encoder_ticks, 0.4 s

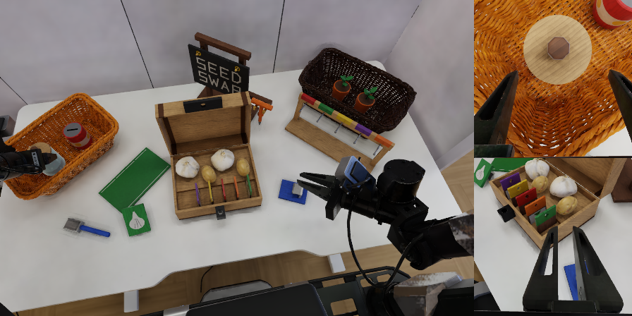R joints 12 91 -5 -63 36 -13, 262 -179 183, 62 72 -31, 76 -65 0, 16. L joints 17 124 -77 10 -8 12, 466 435 107, 57 0 -82, 1 -100 0, 83. Camera 45 7 757, 46 -9 -89, -18 -98 0
2184,3078,1993,1336,2461,1898,16,2238,3464,1168,2164,1953,2187,83

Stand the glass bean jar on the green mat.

2184,3078,1993,1336,2461,1898,15,2245,3475,1149,2178,1951,2192,84
